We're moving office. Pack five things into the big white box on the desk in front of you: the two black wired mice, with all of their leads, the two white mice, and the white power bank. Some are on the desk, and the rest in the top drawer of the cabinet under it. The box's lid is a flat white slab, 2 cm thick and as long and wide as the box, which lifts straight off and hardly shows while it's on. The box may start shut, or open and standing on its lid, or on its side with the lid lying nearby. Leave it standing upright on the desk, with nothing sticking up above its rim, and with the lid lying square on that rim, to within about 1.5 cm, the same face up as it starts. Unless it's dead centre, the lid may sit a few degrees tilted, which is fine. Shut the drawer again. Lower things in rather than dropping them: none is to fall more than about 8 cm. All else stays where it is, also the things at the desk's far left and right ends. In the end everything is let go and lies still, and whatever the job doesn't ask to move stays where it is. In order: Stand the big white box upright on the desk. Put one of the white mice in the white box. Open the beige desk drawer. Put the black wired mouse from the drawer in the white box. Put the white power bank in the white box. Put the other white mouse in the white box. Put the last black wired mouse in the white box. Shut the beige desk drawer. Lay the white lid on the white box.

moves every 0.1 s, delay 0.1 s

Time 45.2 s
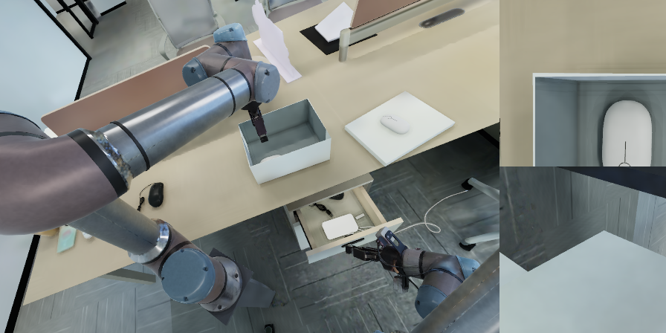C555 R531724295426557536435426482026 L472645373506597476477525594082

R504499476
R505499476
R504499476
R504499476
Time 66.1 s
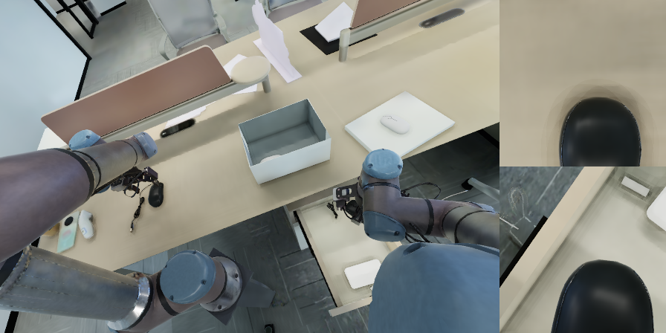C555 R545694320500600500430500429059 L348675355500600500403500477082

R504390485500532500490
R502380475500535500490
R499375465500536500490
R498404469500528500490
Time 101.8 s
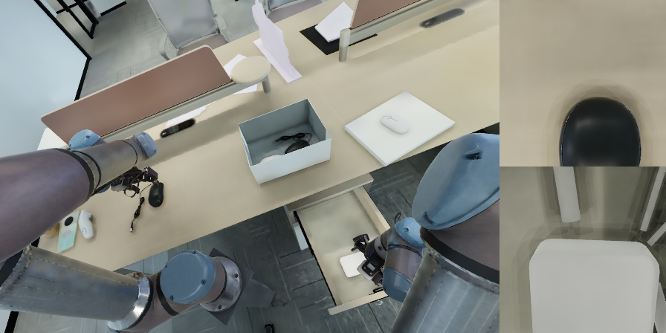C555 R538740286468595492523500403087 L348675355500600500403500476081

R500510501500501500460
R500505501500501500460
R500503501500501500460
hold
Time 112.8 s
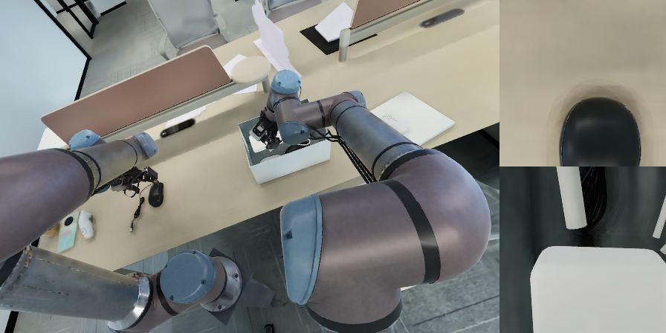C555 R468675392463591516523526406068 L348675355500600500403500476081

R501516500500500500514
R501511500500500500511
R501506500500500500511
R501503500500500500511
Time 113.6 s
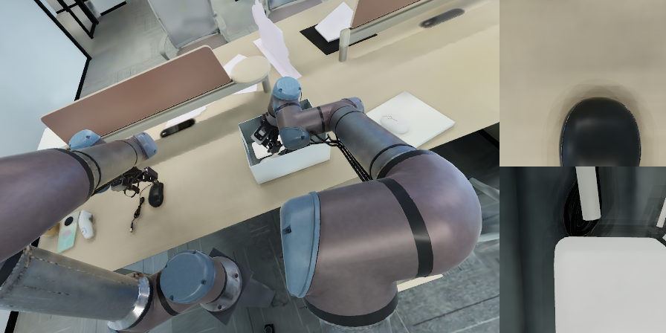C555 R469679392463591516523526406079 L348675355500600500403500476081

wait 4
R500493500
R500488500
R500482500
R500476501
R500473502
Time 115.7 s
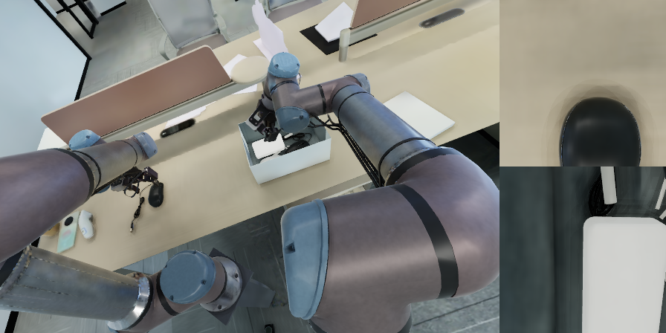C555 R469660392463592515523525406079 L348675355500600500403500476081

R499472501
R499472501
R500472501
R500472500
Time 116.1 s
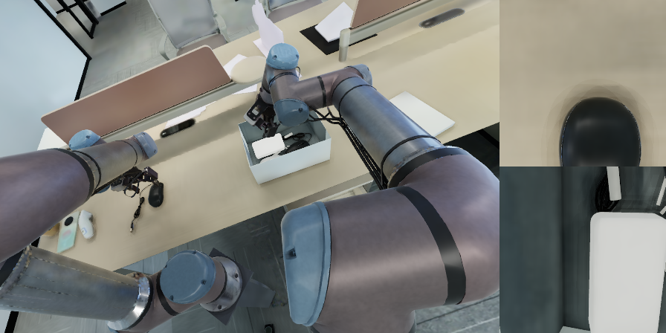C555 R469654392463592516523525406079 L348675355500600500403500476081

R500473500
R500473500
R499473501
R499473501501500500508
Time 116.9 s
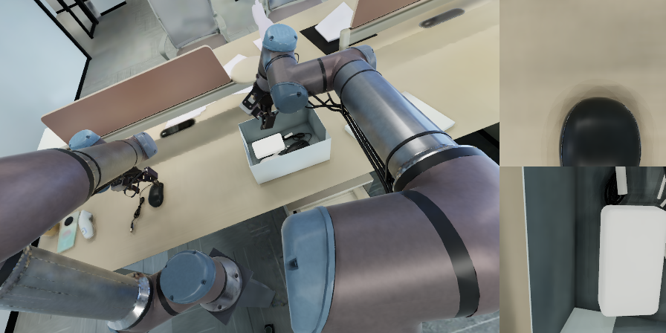C555 R469643392463592516523525406087 L348675355500600500403500476081

R500484500
R499489500
R499493500
R499495501
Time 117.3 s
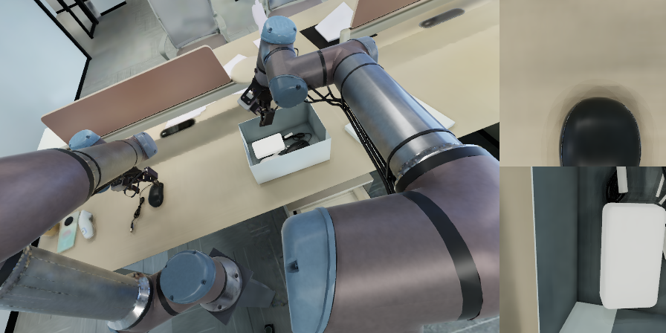C555 R469640392463592515523525406087 L348675355500600500403500476081

R499496501
R500496500
R500497500
hold
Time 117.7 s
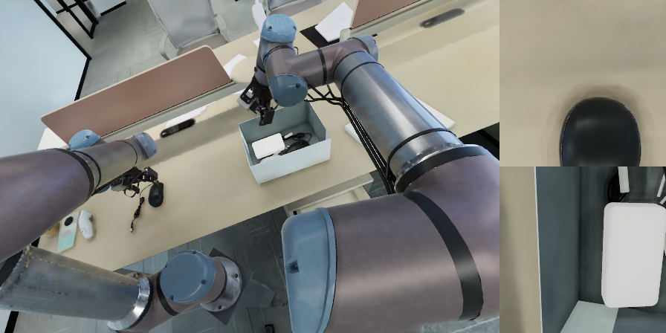C555 R469639392463591516523525406087 L348675355500600500403500476081

hold
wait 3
R509504503499502500500
R534510511497510500500
R573520522494522499500
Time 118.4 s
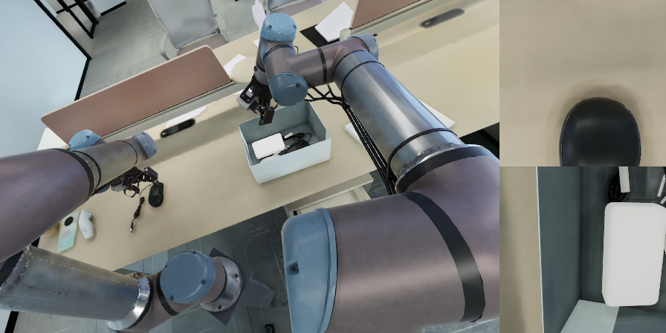C555 R470639393463591516522525406087 L348675355500600500403500476081

R619532531490536498500
R605529527491532498500
R637537527489542498500
R605529518492532499500
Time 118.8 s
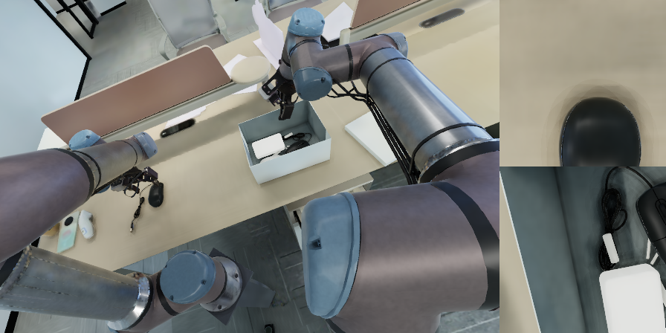C555 R494644399469593519497519402087 L348675355500600500403500476081

R638537516489542499500
R607529510492533500500
R640537506489543500500
R609529502492533500500
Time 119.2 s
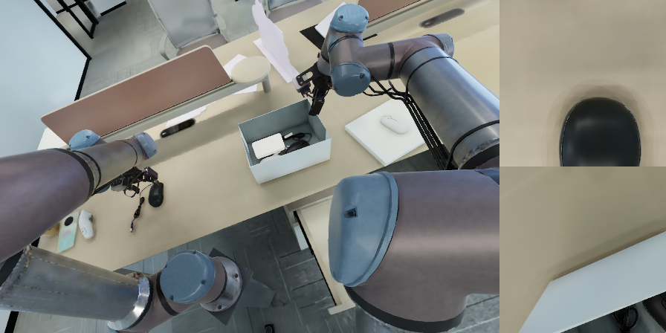C555 R523651403475595520467511406087 L348675355500600500403500476081

R637535495490542500500
R605528494492532499500
R626533487491539499500
R634534480491541500500
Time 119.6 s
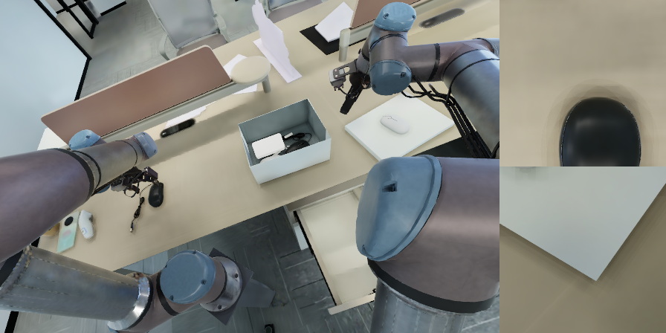C555 R552658402482596520440505420087 L348675355500600500403500476081

R608528482493533500500
R602527479493532500500
R579522481495525500500
R555516485496518500500
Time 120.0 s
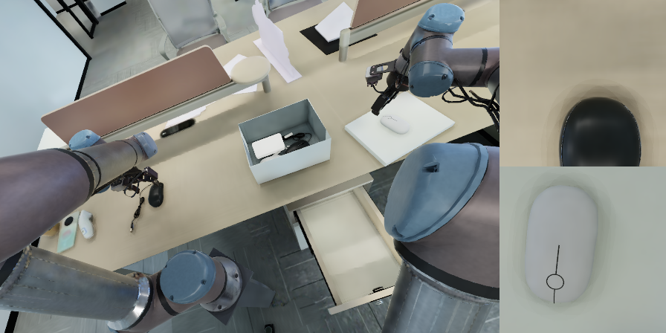C555 R579664398488597519420501441087 L348675355500600500403500476081

R535512490497511500500
R519508494498506500500
R509506497499503500500
R504505498
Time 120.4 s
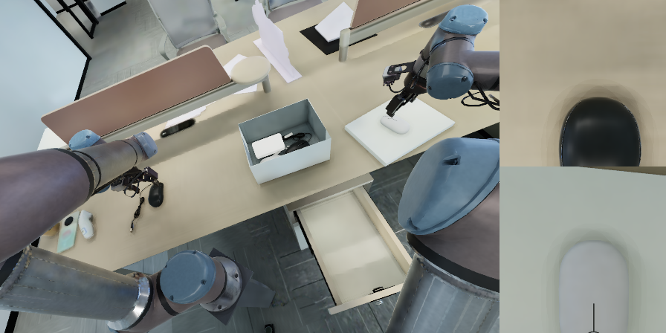C555 R587666396489598518415500448087 L348675355500600500403500476081

R502504498
R501503499
R501502499
hold
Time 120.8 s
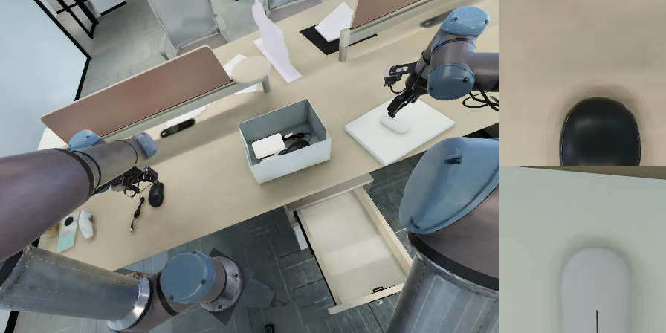C555 R588667395489598518414500449087 L348675355500600500403500476081

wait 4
R499505500498500499500
R499510499495500497500
R499515499493500496500
R497517499491500495500
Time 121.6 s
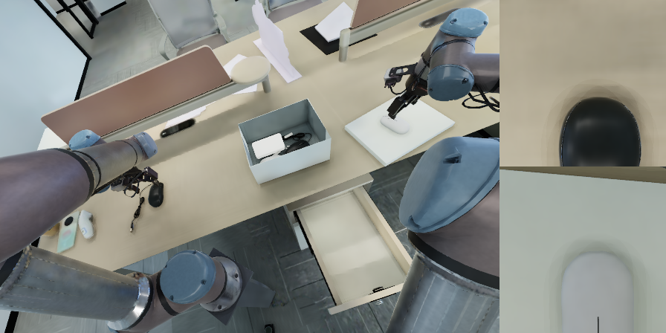C555 R588669395491598515414500449087 L348675355500600500403500476081

R498519499490500494500
R498519499490500494500
R498520499490500494500
R498520499490500494500
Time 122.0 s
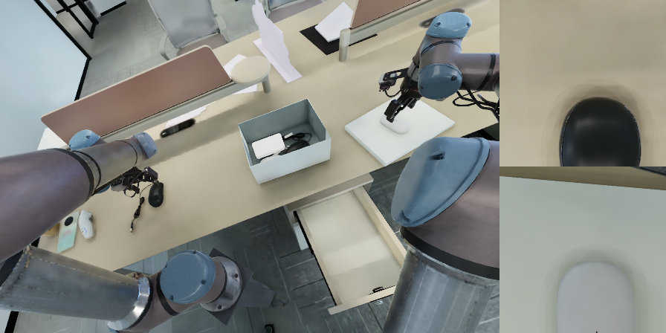C555 R588674395495600507414500449087 L348675355500600500403500476081

R498520499492500495500
R498520499494500496500
R498520500496500497500
R498520500
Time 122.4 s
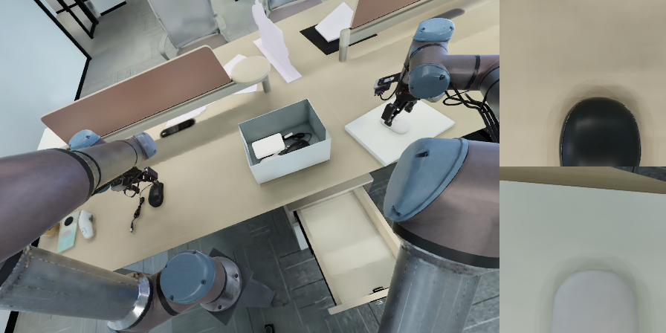C555 R588679394499600501414500449087 L348675355500600500403500476081

R498520501
R499519501
R499515501500500500460
R499511500500500500460
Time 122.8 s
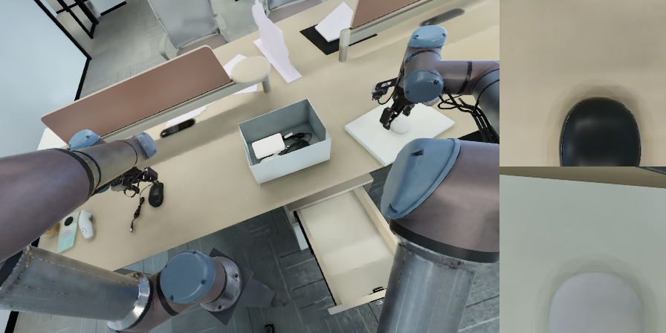C555 R588683394500600500414500449087 L348675355500600500403500476081

R499506500500500500460
R499503500
R499501500500500500460
R499501500500500500460
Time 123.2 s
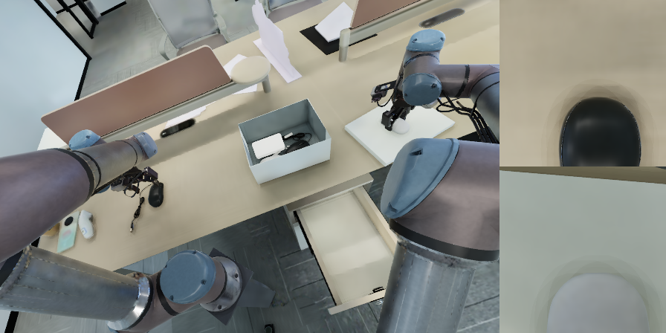C555 R588684394500600500414500449058 L348675355500600500403500476081

R499501500500500500460
R499501500500500500460
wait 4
R499495500
R499489500
R499484500
R499479500
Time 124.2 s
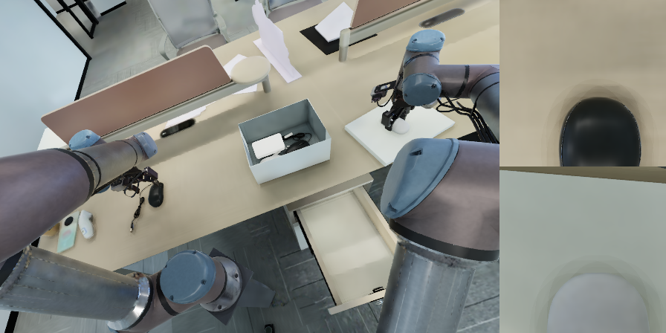C555 R587684394500600499414500449058 L348675355500600500403500476081

R500474501
R500473501
R500473501
R500472501
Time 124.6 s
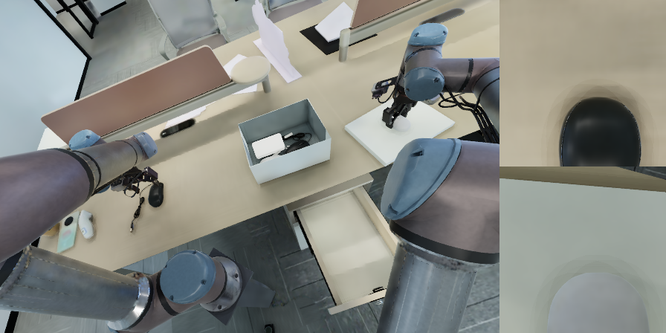C555 R587679394500600499414500449058 L348675355500600500403500476081

R500472501501494500490
R500472501501488500490
R500472501501483500490
R500473501501479500490
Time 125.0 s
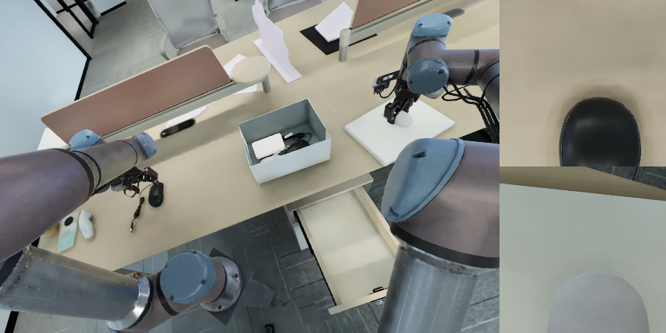C555 R587674394500600499417500444058 L348675355500600500403500476081

R500473501500477500490
R500473501500475500490
R500472501500475500490
R500472501501474500490
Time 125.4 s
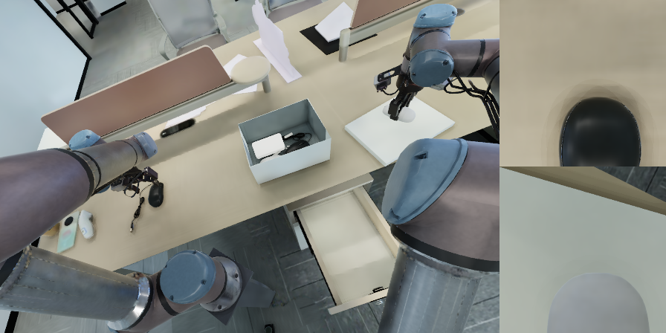C555 R587668394500600499429499429058 L348675355500600500403500476081

R500472501501474500490
R500472501501474500490
R500472501501474500490
R500472501501474500490
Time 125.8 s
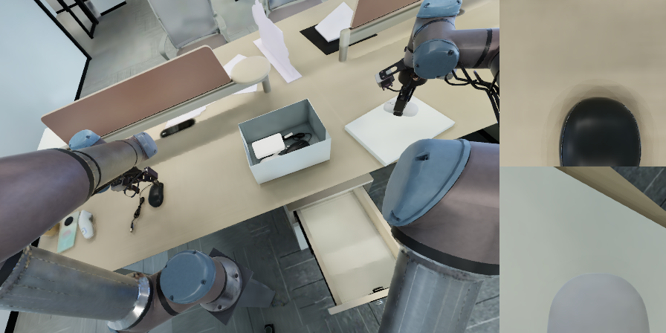C555 R587663394500600499447499416058 L348675355500600500403500476081

R500478501501481500490
R500484501500487500490
R501489501500493500490
R501492501500496500490
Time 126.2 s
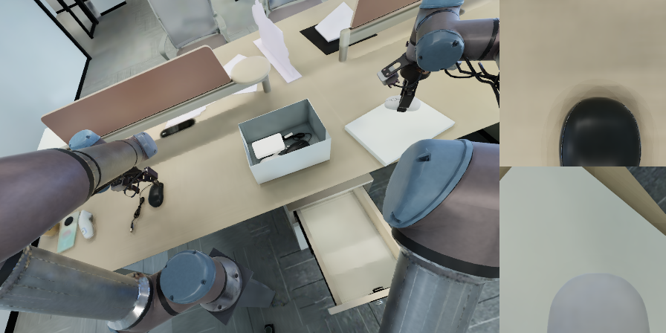C555 R587659394500600499460499408058 L348675355500600500403500476081

R501494501
R501496501
R500497501
R500499500
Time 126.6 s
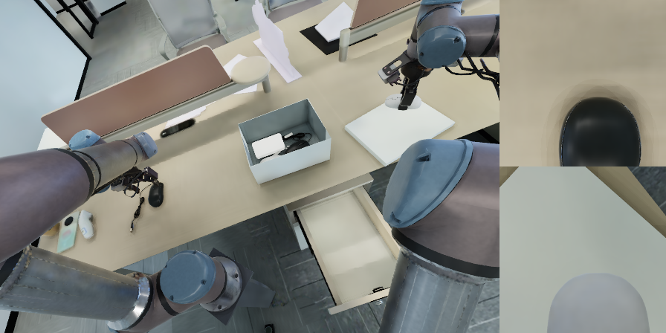C555 R587657394500600500462499408058 L348675355500600500403500476081

hold
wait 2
R481498505502496499490
R432493516505486499490
R363484525510472498490
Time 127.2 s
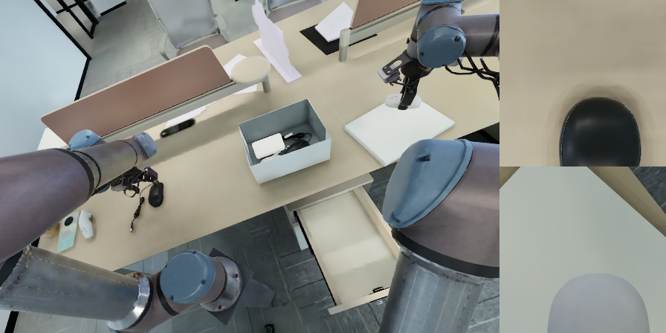C555 R585657395500600500463500407058 L348675355500600500403500476081

R372483523509474499490
R397486516507479499490
R361481512509472499490
R391485507507478500490
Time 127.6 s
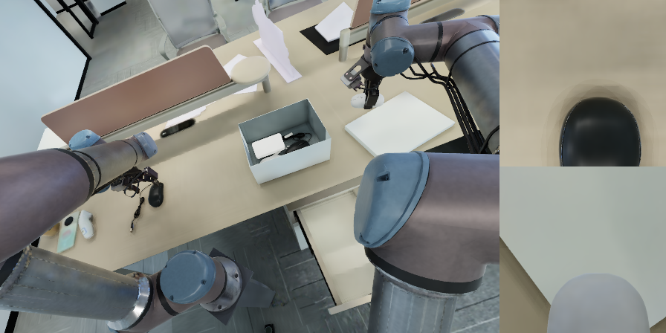C555 R556654401500600507484507402058 L348675355500600500403500476081

R342479501511468500490
R374483498509474500490
R354480490510470500490
R391484490508478500490
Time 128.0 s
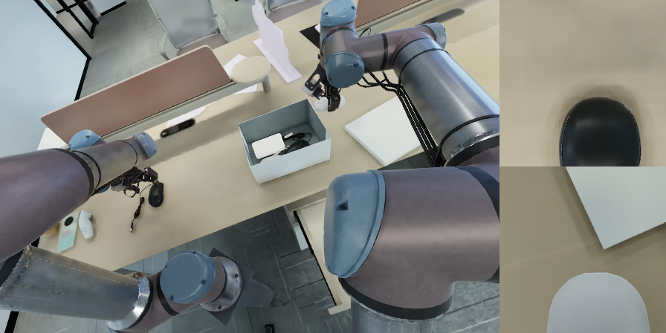C555 R523650402498599515507515401058 L348675355500600500403500476081

R402485488507480500490
R434489490505487500490
R458493493503491500490
R476495496501495500490
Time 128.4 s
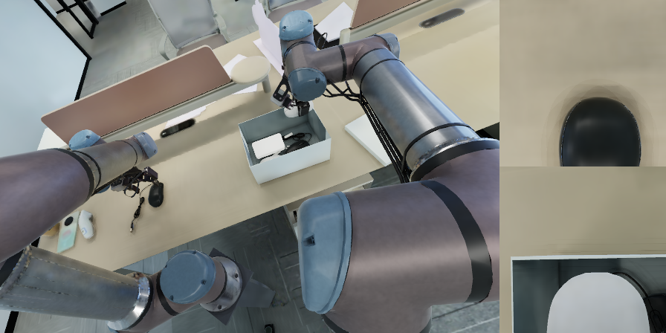C555 R501647399496598520521520404058 L348675355500600500403500476081

R488497498
R494498499
R496498500
R498499500
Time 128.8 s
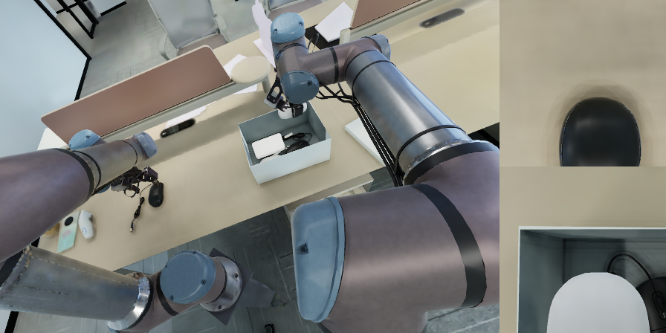C555 R499646399495598520524520405058 L348675355500600500403500476081

hold
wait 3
R501506500 L499505500
R501512500 L499510500
R501517500 L498514500
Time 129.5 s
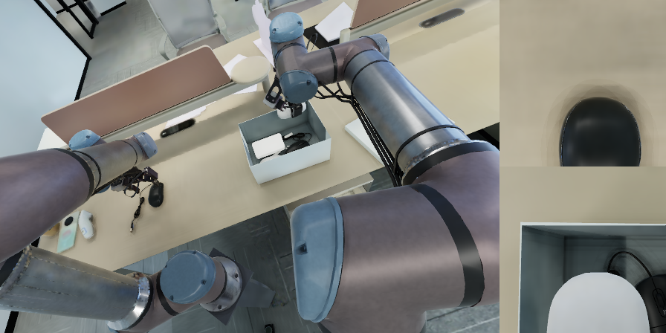C555 R498646399495598520524520405058 L348675355500600500403500476081

R501521499 L498518499
R501523499 L498520499
R501524499 L498521499
R501524500 L499521499
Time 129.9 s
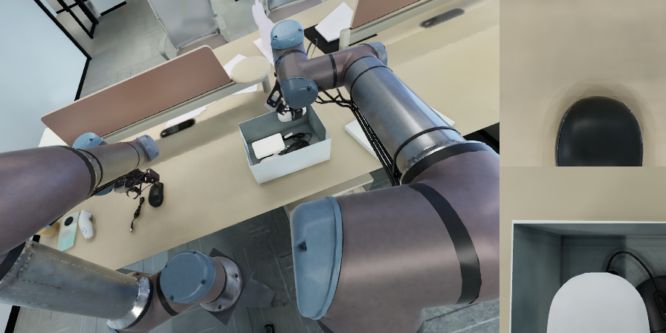C555 R498651399495598520524520405058 L347679355500600500403500476081

R501524500 L499521499
R501524500 L499521499
R501524500 L500521499
R501524500 L500521499
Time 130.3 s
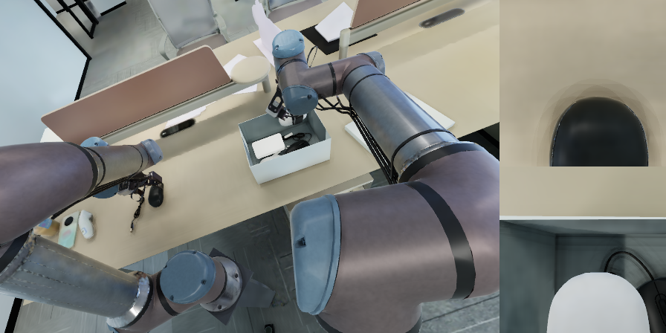C555 R498657399495598520524520405058 L347684355500600500403500476081

R501524499 L500521500
R501524499 L500516500500500500460
R501524499 L500511500500500500460
R501524500 L500506499500500500460
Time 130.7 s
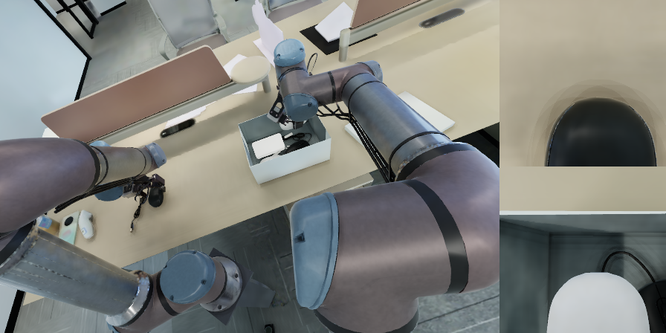C555 R498662399495598520524520405058 L347688355500600500403500476081

R501524500 L500503499
R501524500 L500502499500500500460
R501524500 L500502499500500500460
R501524499 L500496499500500500460
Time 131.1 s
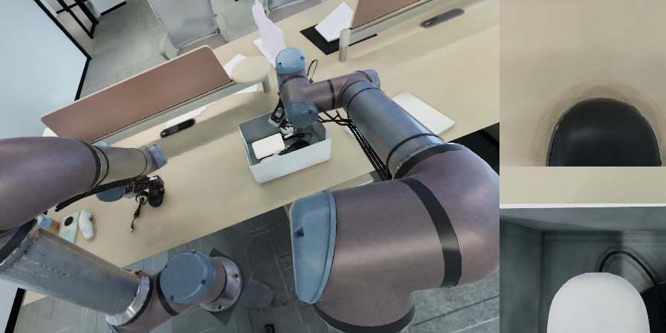C555 R498668399495598520524520405058 L347689355500600500403500476061

R501525499 L501491499500500500460
R501525499 L501486499
R501524499 L500483499
R501523500 L500481501
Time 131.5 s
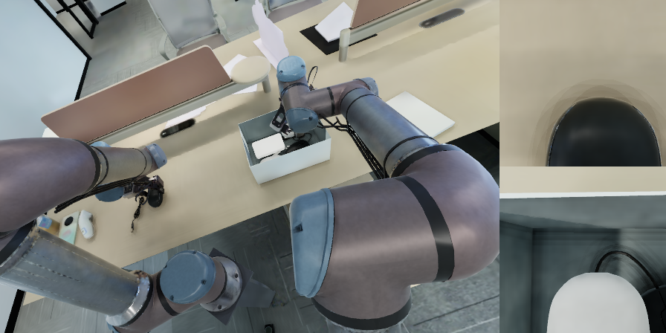C555 R498674399495598520524520405058 L347687354500600500403500476061

R501521500 L500480501
R501516500500500500514 L500479501
R501511500500500500512 L500479501
R501507499500500500512 L500483501
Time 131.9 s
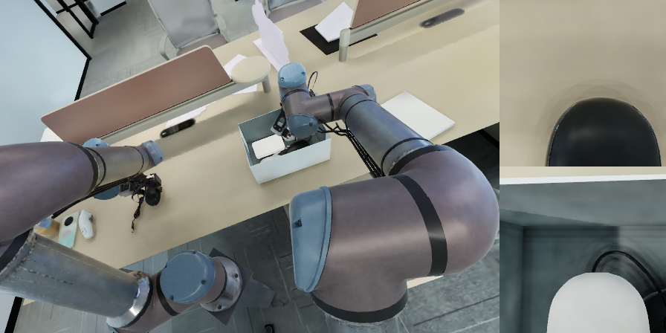C555 R498678399495598520524520405058 L347683354500600500403500476061

R501504499500500500512 L500488501
R501502499500500500507 L499492501
L499495501
R501494500 L499497501
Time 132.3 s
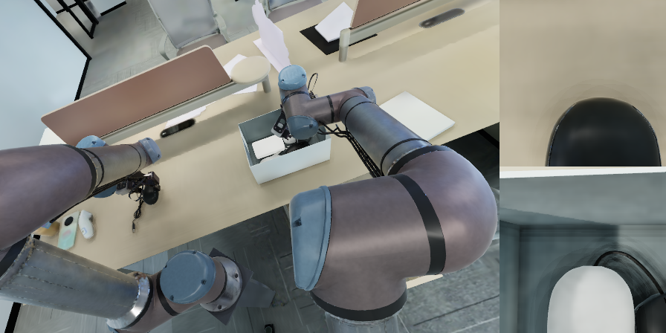C555 R498679399495598520524520405070 L347680354500600500403500476061

R501488500 L500498501
R500482500
R500478501
R500474502
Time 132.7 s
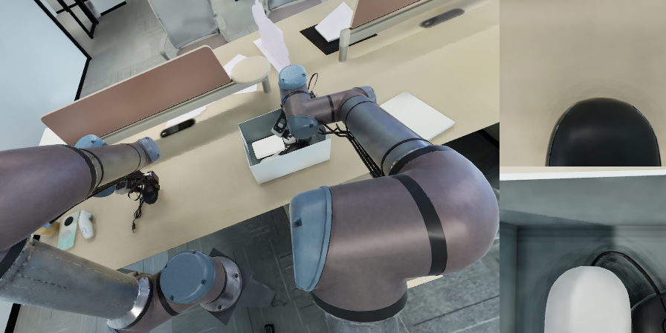C555 R498677398495598519524520405069 L347680354500600500403500476061

R500473501
R500472501
R500474501
R500474501
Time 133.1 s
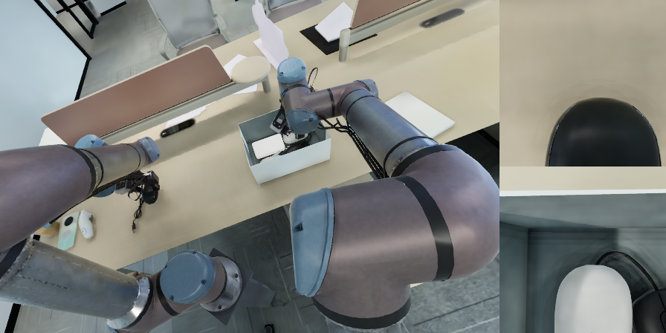C555 R498672398495598519524520405069 L347680354500600500403500476061

R500474501
R500473501
R500472501
R500471501
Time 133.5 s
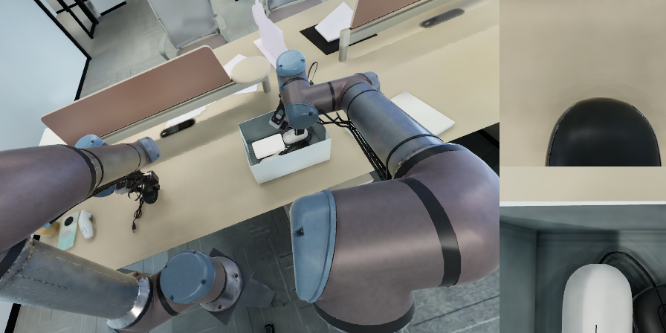C555 R498667398495598519524520405069 L347679355500600501403500476061

R500473501
R500473501
R500473501
R500472501
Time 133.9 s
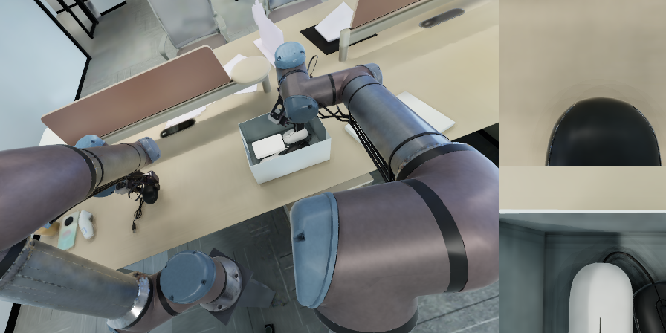C555 R498661398495598519524520405069 L347680355500600500403500476061

R500473501
R500473501
R500474501
R501474499
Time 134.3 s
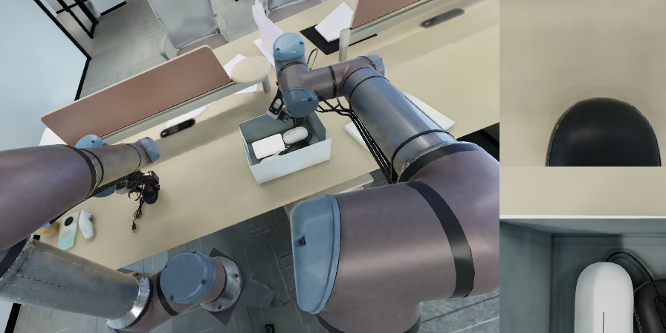C555 R498656398495598519524520405069 L347680355500600500403500476061

R501475498
R501480498
R503482495
R504485493
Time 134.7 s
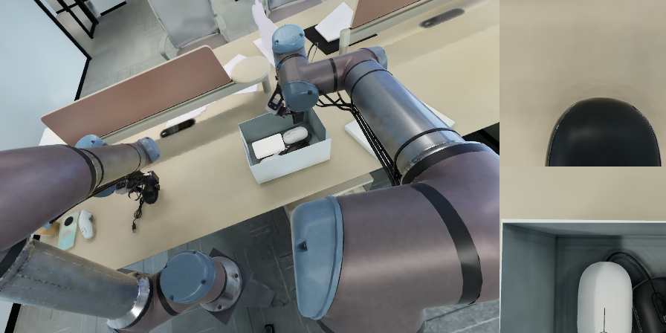C555 R499651398495598519524520405069 L347680355500600500403500476061

R504486492
R504489491
R504490491
R504490491
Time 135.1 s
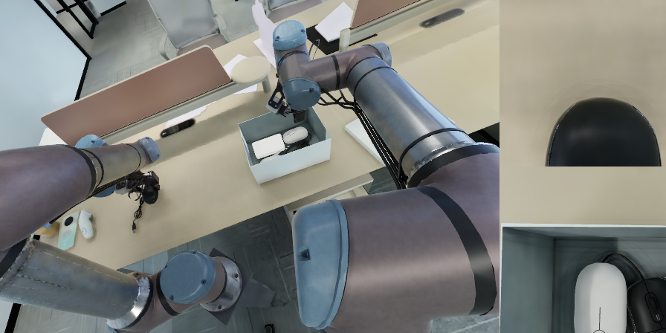C555 R500649396495598519524520405069 L347680355500600500403500476061

R504491492
R504491493
R504492493
R504492494
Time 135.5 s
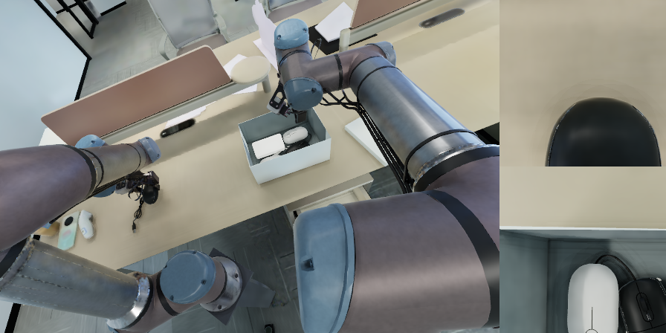C555 R500648394495598519524520405069 L347680355500600500403500476061

R503493494
R503493495
R502493495
R502494496
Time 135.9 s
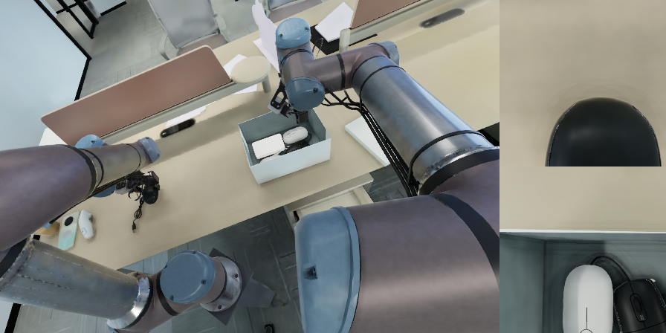C555 R501647393495598519524520405069 L347680355500600500403500476061

R502494496
R502494497
R502494497
R502494497
